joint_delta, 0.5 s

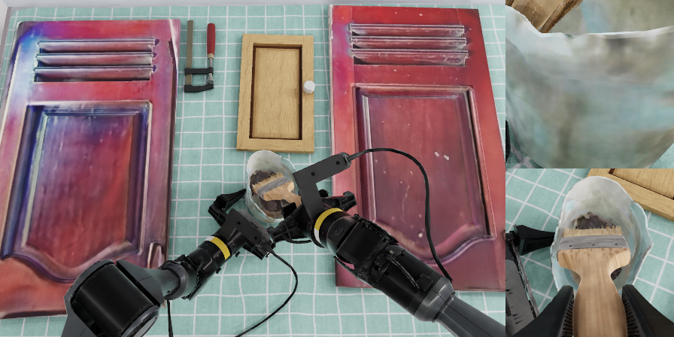R joints 46 84 -64 -14 39 30, 288 -38 197, 53 29 -79, 43 -90 -5, 27. L joints -44 115 -33 0 -51 0, 317 19 24, 66 -60 -45, -67 -74 -1, 97. Camera 87 34 933, 33 0 -94, 0 -100 0

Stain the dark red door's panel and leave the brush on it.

R453267588544535408495 L500500500500500500498
